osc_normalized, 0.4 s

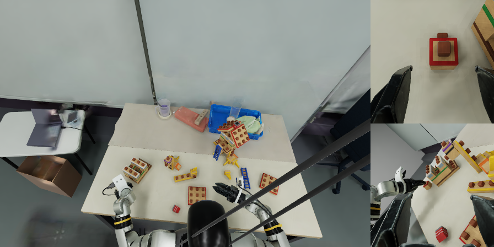R 246 -85 180, 48 88 -6, 59 -37 -71, 54. L 276 387 58, 55 47 -69, 63 -77 -2, 55. Camera -103 78 1016, 66 -1 -75, 2 -100 3

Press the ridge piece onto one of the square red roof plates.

[0.086, -0.237, -0.105, -0.185, 0.088, -0.213, -0.32, 0.000, -0.003, -0.005, 0.000, 0.000, 0.010, -0.36]
